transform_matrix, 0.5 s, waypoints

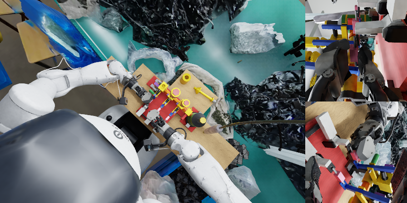R 226 -34 185, -5 89 -45, 31 44 84, 99. L 288 35 121, -2 -100 3, 0 -3 -100, 10. Camera 241 -31 985, 6 6 -100, 69 -73 0
right matrix: -0.950 0.309 -0.047 0.226 0.101 0.444 0.890 -0.034 0.296 0.841 -0.453 0.185; gripper: 0.099
left matrix: -1.000 -0.003 -0.016 0.288 0.017 -0.030 -0.999 0.035 0.003 -1.000 0.030 0.121; gripper: 0.010

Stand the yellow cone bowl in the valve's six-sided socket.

right matrix: -0.950 0.310 -0.048 0.226 0.100 0.444 0.890 -0.034 0.297 0.841 -0.453 0.185; gripper: 0.100
left matrix: -1.000 -0.005 -0.016 0.288 0.016 -0.030 -0.999 0.035 0.004 -1.000 0.030 0.121; gripper: 0.025
